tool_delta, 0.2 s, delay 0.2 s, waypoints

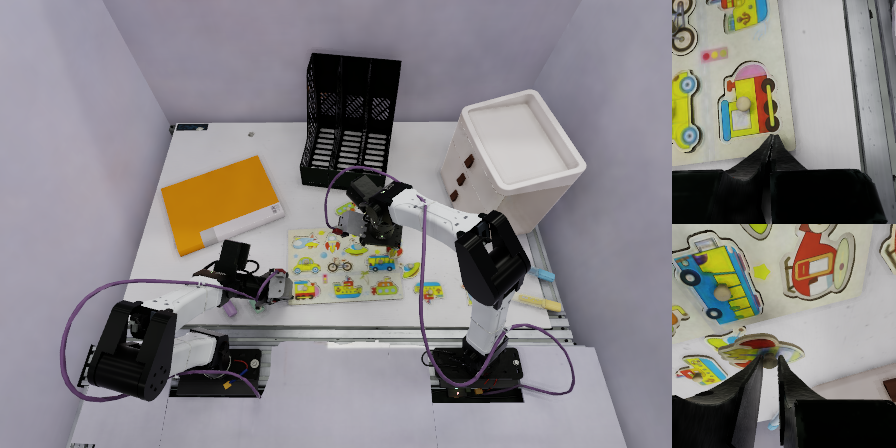R 133 889 459, 2 99 15, 16 -15 98, 12. L -133 932 331, 85 52 4, -4 14 -99, 0. Camera 957, -2 86 51, 100 2 0

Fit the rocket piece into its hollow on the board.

R586506491499504473488 L488504498501493497500
